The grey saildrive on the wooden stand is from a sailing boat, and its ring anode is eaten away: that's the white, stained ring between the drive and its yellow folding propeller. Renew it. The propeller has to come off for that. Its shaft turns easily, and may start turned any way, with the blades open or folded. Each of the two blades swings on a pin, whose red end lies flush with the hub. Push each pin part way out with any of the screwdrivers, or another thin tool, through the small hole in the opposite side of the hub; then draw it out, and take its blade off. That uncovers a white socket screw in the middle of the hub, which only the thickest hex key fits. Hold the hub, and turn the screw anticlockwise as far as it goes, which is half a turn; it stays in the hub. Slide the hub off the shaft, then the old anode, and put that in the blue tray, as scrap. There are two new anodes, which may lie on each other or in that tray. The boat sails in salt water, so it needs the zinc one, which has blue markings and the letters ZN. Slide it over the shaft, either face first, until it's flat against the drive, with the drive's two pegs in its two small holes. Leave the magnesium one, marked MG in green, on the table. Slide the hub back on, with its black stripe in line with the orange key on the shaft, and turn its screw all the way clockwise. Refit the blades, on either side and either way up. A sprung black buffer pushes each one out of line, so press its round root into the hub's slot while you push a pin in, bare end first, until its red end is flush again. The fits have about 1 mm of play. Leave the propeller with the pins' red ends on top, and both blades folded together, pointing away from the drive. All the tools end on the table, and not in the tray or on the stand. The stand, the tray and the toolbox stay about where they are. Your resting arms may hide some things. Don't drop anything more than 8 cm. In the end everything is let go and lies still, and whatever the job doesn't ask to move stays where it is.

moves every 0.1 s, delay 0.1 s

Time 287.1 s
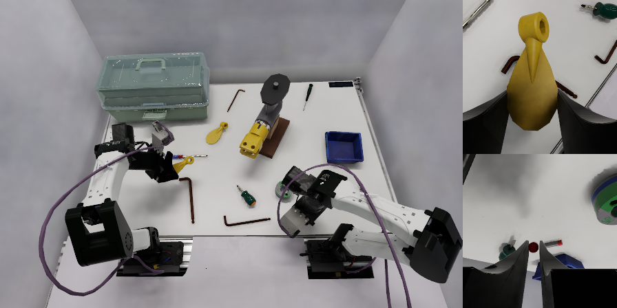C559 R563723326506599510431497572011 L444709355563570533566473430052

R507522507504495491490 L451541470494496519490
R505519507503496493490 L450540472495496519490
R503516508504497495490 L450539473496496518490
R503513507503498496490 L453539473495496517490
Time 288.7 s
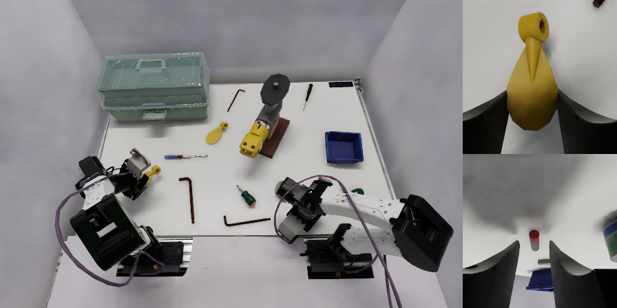C559 R565736328511598514427499569034 L413728356537571560573517434052

R500469499500501499500 L504534467480496498490
R499469499 L504534466480495498490
R494464504500505504540 L505535466480495497526
R494466504498509505540 L504531468481495498526
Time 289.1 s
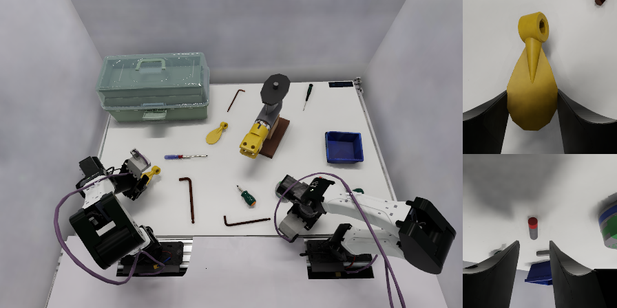C559 R564730329511598515427498568045 L414731354537573557574514434052

R490469507495515509536 L501521476485496500524
R486472510494521513510 L497511484490497501500
R484478510491524515506 L496492487493497502500
R481481509490525516500 L495475488495497501500
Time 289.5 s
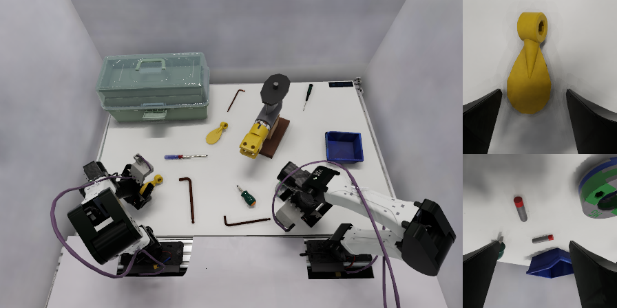C559 R561722333505599512437494578081 L414736348536579550575506435076

R478481509490525518500 L502465492495496502464
R476481509491525519500 L506458499497494504464
R475480509491526520500 L519467501493489504475
R474480510491526520500 L529477499488484503500
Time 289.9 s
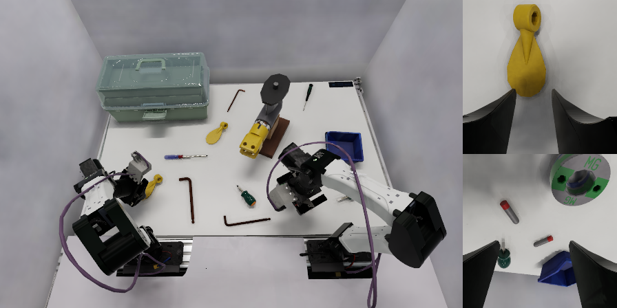C559 R555717338493600506456492590081 L416727346532582546578505438041

R474479511491526521500 L532484500485479503500
R474479512491526521500 L530485502484475504500
R474481511491525520500 L528484505485471505500
R473484511491524520500 L527483508486470506500
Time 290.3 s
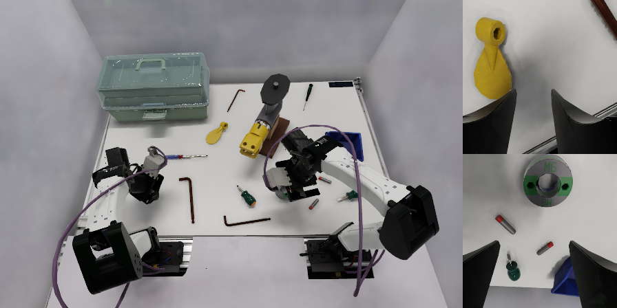C559 R550713343479598503479493597081 L429726342525591532585495447041

R475499507492520517500 L528483508487469507500
R477511506494516515500 L529485507486469507500
R480510506497511512500 L530486506486469507500
R486507504498508509500 L531485507487469507500
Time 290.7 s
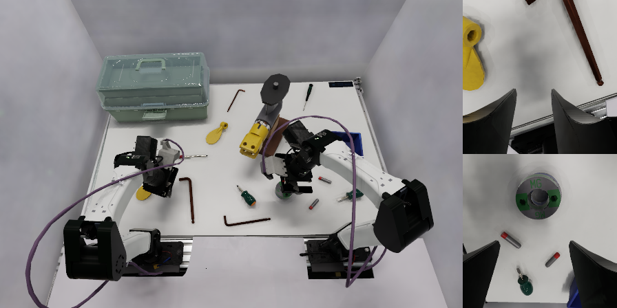C559 R546715344471596500492497600081 L438723342514597521593494464041

R489500504499506507500 L532486506487470506500
R490497503499505507500 L533486505488471506500
R492497501498504506500 L523488505493478505500
R492497501498504506500 L521491504493480504500
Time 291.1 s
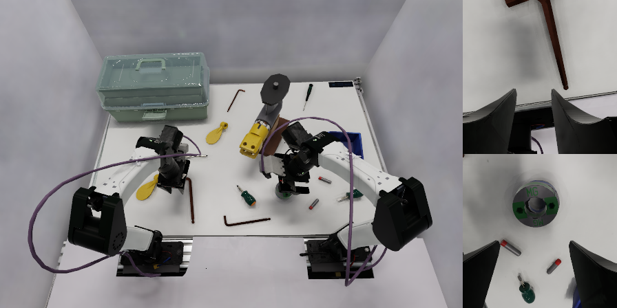C559 R544716345469595501495497600081 L449721343504600505599497490041

R494498501498503505500 L519493503494483504500
R496498501499502503500 L519494505495485503500
R497498501 L516499505498490503500
R498498501 L511501505500492502500
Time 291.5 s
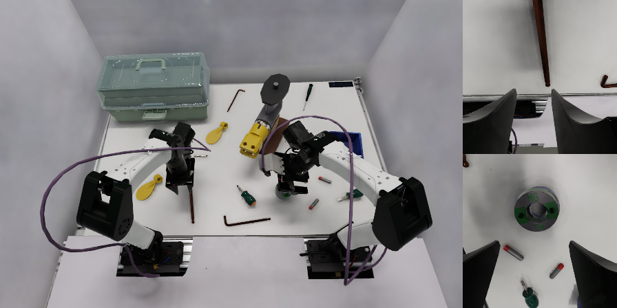C559 R543716345465594500498499600081 L454722341500600496600500504041

R499498501 L508503507501495501500
R499498502 L507504508502497501500
R500498502 L507505508503498501500
R500498502 L507505509503498500500
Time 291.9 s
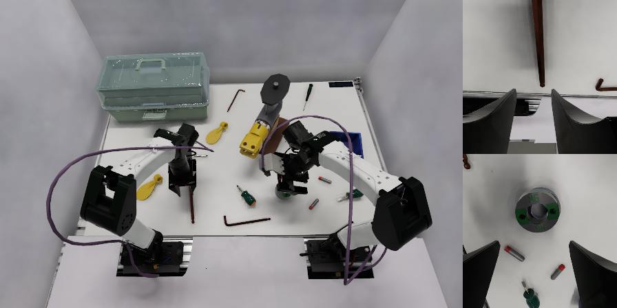C559 R543716345465594500498500600081 L455724341499600493600502509041

R500498502 L507507509503499500500
R500498502 L505506508503499500500
R500498502 L505504507503500500500
R500498502 L504502505503500500500
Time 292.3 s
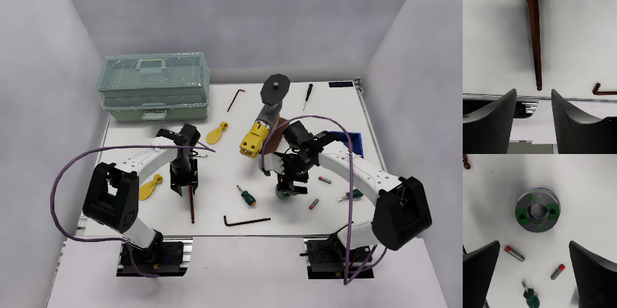C559 R543716345465594500498500600081 L456725342499600493599502510041

L504501505503500500500
L503501504
L503501504
L503501504
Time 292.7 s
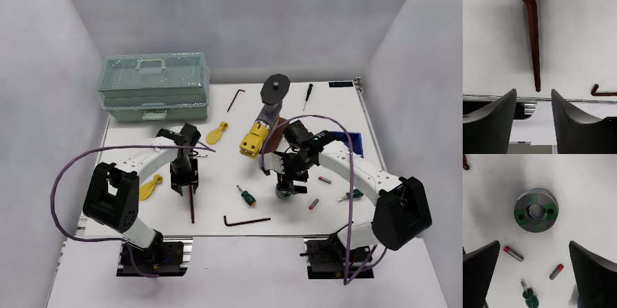C559 R542715345464593500498499600081 L456725342499600494599501511041

L501501503
hold
hold
hold
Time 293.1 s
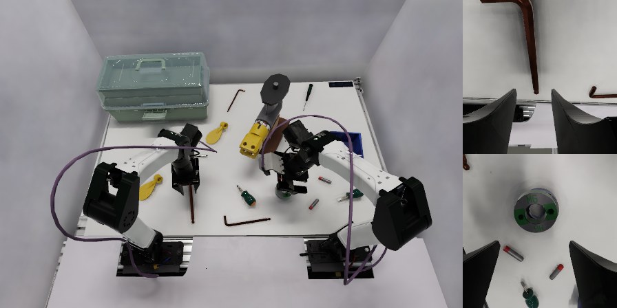C559 R542715345464593500498499600081 L457725343499600496599501510041

hold
hold
R498512499 L499511499500499500500
R496522499 L498520500500498500500
R496525499 L499521500
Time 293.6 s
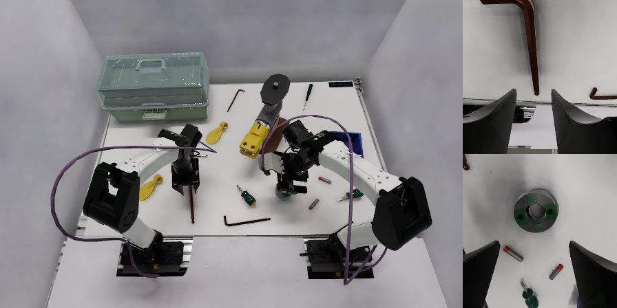C559 R542716346464593501498498600081 L456728342498600495599502511041

R497530497 L500519503501497500500
R497527497 L502516506502498499500
R496525498 L502515505502498499500
R498520497 L501511504
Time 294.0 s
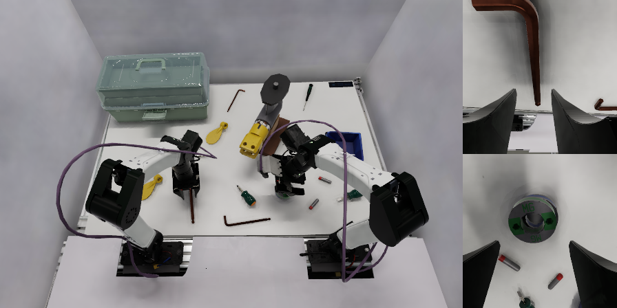C559 R541722346464593500497499600081 L456733342498600495599503512041

R498518497 L501509504
R499517496 L501508504
R499518495 L501509503
R501517494 L500508502
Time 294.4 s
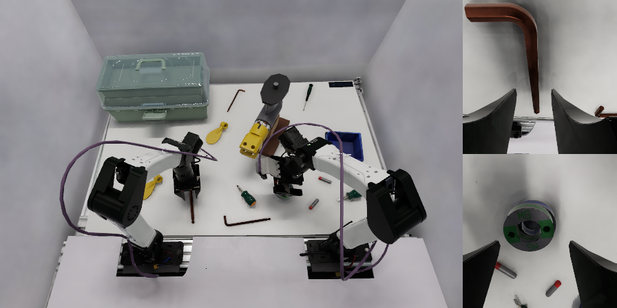C559 R540725347464593501497497600081 L456736342498600496599502513041

R501517494 L500507502
R501517494 L501507503
R501517493 L501507502
R501515493 L500506502
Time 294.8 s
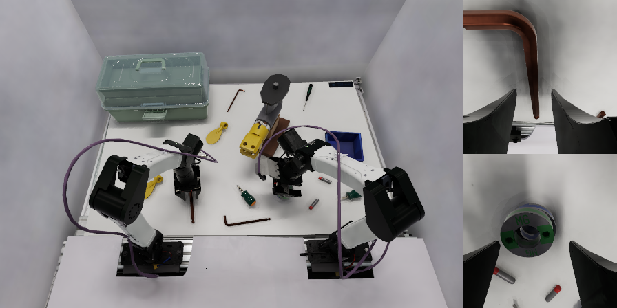C559 R540728347464593501497497600081 L456738342498600496599502513041

R501512493 L500503501
R501510493 L500501502
R502509492
R503510492498501499460 L500500501500499500468
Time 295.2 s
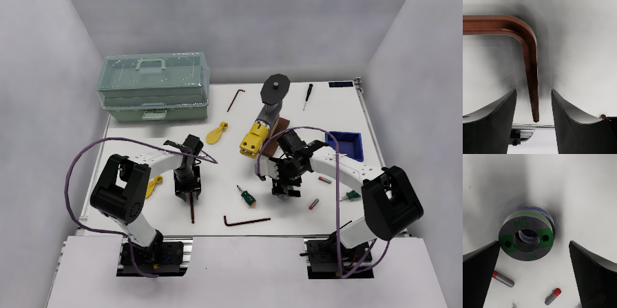C559 R540729347463593502497497600081 L456739343499600496599502513041

R503508493498501499460 L500500501500499500468
R501504497499501499460 L500500501500499500478
R501503497500500500460
R501503497500500500460
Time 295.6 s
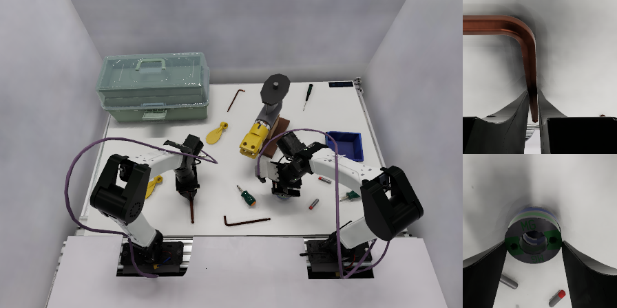C559 R540730346464593501498498600063 L457739343499600496599502513010

R501503497500500500460
R501503498
R501503498
R501503497
R501503497
R501503497
R501503497
R501503497
R501503498
R501503497
R501503497
R499496502501499502490 L500488501500499500491
R497488506502499504490 L501475502500498500491
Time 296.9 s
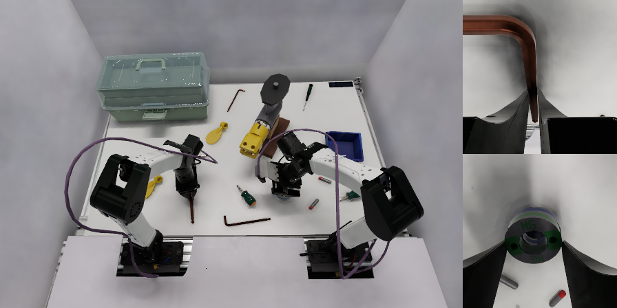C559 R540730346464593501498498600063 L456739343499600496599502514010

R501478509502497504490 L503469508500493500492
R503468512502495504490 L507466513501490499492
R513472522501492502490 L509472518502484499492
R520481529500488500490 L510479518500481499492
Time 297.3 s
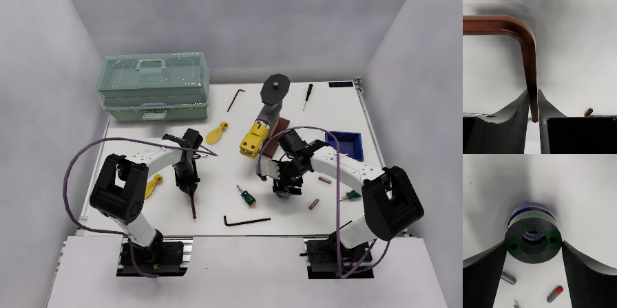C559 R542726349464593502497497600063 L458733347499600496597502523010

R519492521498488499490 L508486513499484499492
R519497521497485499490 L508489512499484499492
R518493524498483501490 L508489511499485499492
R520487535500482503490 L510487514500483499492
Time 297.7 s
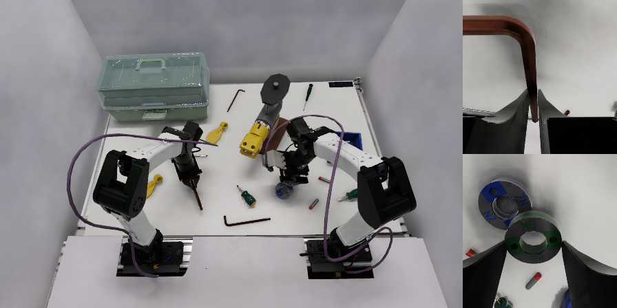C559 R549726357467595497489499599063 L460731351499600495592503540010

R522489539501482504490 L512487519501481498492
R522493536500481504490 L513487520501479498492
R516495524499482504490 L511488516500483498492
R510503516499485504490 L512487518500481498492
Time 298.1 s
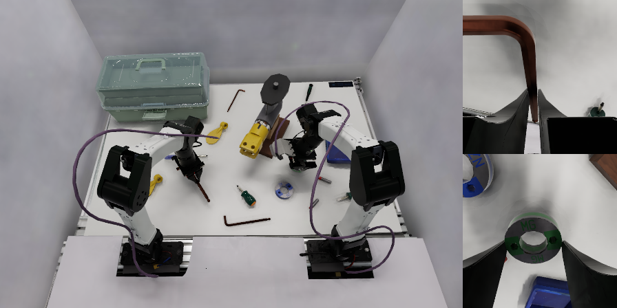C559 R557726371468595495476497597063 L462730357500600496583502556010

R506509511499487504490 L513487519500479498492
R502513506499491504490 L515486523500476498492
R500515505499494504490 L516485525500474498492
R498512505501496504490 L515490522500475498492
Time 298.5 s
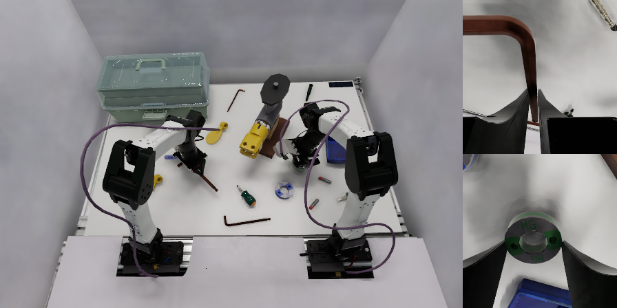C559 R559731372469594490468500595063 L465729363501600496571502571010

R498511504502497504490 L513494519500476498492
R498508500500498504490 L510504512500482498492
R499505498499498504490 L509511510500487498492
R499501498499499504490 L509514508501493497492
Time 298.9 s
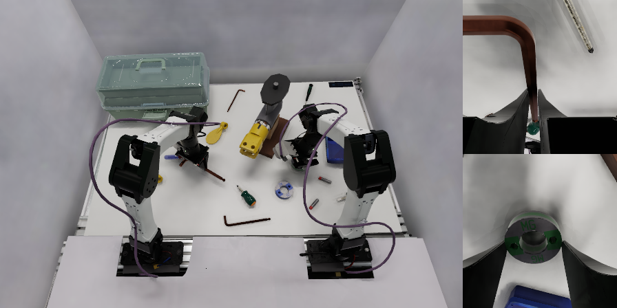C559 R559734374468594491467498594063 L468731368501600495553503584010

R499500498499499504490 L508516505502497497492
R499500497499499504514 L507514502502500497492
R499500497499499504514 L506513499501501498492
R499499497499499503513 L506507499501502498492
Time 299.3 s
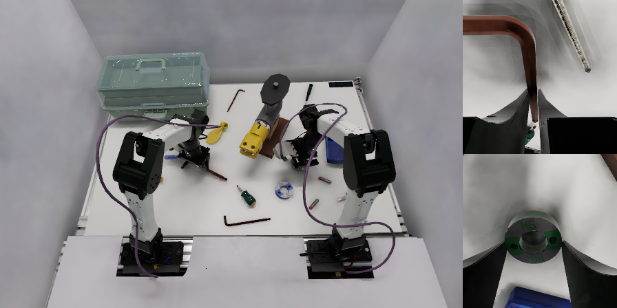C559 R559734374467594491466497594074 L469737370501600496549503587010

R498499497 L506502498501502498492
R498485498499500501500 L505498497501502498492
R498471498499501501500 L505497496501502498492
R495461498499506502506 L504497496501502498532
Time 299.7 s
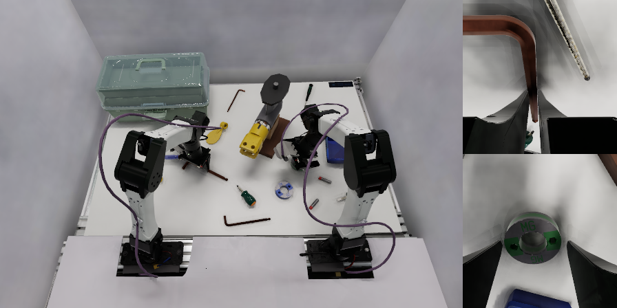C559 R559734373465593489466498594076 L469739371502600497549502587010

R492453502501510503506 L504497496501502498532
R489452503502518505500 L503496496501502498527
R486454503502523506500 L503496499
R484458503501527507500 L502485500
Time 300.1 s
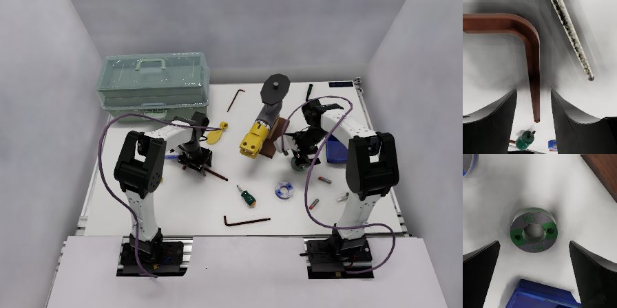C559 R557725374461592494476496597081 L469739370502600496549502587040

R482460504501529507500 L501473501
R482461507502531508500 L500462501
R481460509503531508500 L500453501
R479460510504531509500 L501459502502524499500
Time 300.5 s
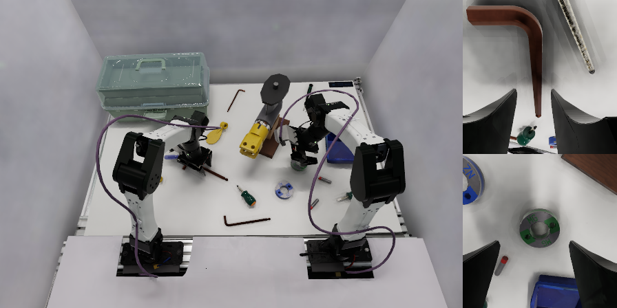C559 R554717373456590502503499600081 L469734370503600496549502587040

R479462510504531509500 L501471500502546500500
R483470509504523507500 L500484497500544501500
R484473509504522507500 L498492495499550502500
R485476508503520506500 L498498494498550502500
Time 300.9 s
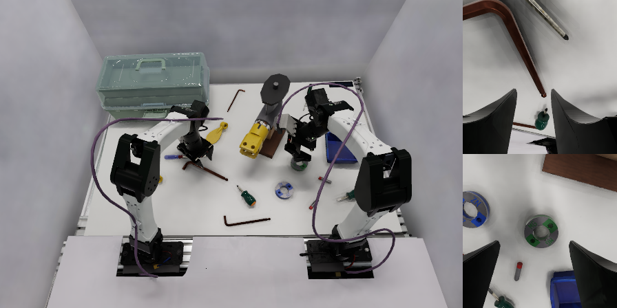C559 R549711375453587514526498597081 L469727372503600500575498566040

R486477507503520506500 L498500496498551502500
R488479506504515505500 L498498498499540501500
R491480506505514504500 L499497499500536501500
R492482506505513503500 L499497499500534501500
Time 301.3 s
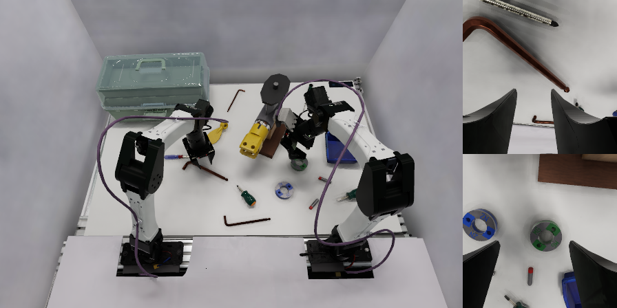C559 R547707376451585520539501592081 L469728370502600498595499532040

R491482506504514503500 L500497501500536501500
R492482507505514503500 L501497502500537501500
R493482508505515502500 L500498502500536501500
R496484508505512501500 L499498501500527501500
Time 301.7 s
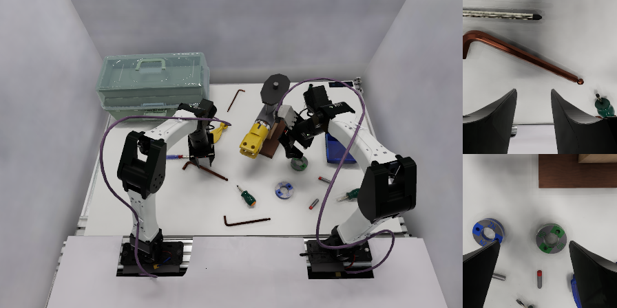C559 R544705376451584524548503588081 L469727370501600499600499501040

R497486508506509500500 L499498502499518501500
R498488508506506500500 L500497502499510501500
R499488507506505499500 L500497503499506501500
R499488507506504499500 L501497503499504501500
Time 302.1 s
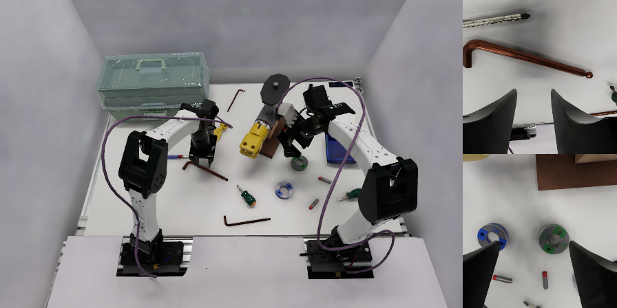C559 R544704376451583526552504585081 L468727370501600499599499489040

R499488507506503499500 L501497503500504500500
R499489506506503499500 L501498502
R500492505504502499500
R500496504
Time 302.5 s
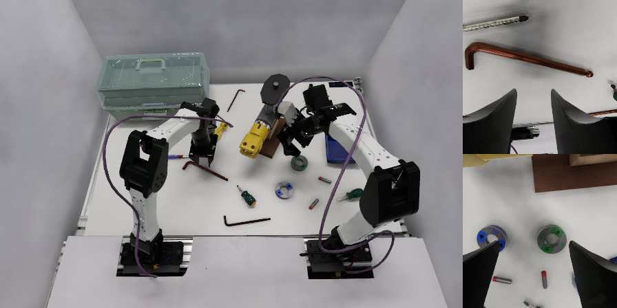C559 R543702377452582531554500584081 L468727371501600499599499486040

R500500503
R500500502
hold
hold
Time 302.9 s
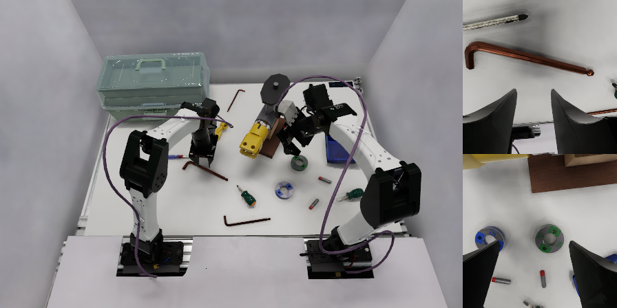C559 R544701377453582532555499584081 L468727371500600498599499485040

R495494502500507503500 L501500501501522500500
R491488503500515505500 L501500501501545501500
R487484504501522507500 L502498501503549497500
R487479505502526508500 L502497500504543494500
R488478505502528509500 L500496500504534491500
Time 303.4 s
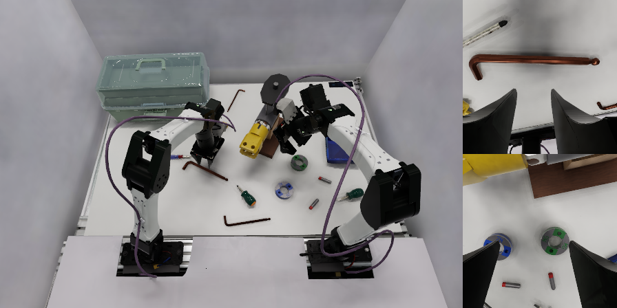C559 R540698378455581538566502575081 L470726371501600499586499449040

R490480505501530509500 L500495500505529488500
R491484505500531508500 L501491499505528486500
R491486505500531508500 L502488500507526485500
R491485505500531508500 L503487501507526484500
